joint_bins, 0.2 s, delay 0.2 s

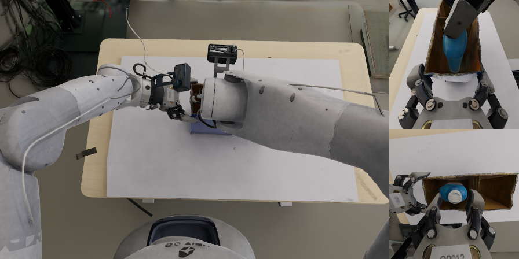R joints 38 -79 -47 -98 85 48 10, 497 -71 192, 47 -2 -88, -6 -100 0, 59. L joints 172 82 -111 -63 5 -36 49, 498 -7 133, 3 -91 -42, -100 -3 0, 109. Camera 175 -7 882, 31 1 -95, 3 -100 0

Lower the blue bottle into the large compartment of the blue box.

128 128 128 128 128 128 128 123 128 128 128 128 128 128 128 209
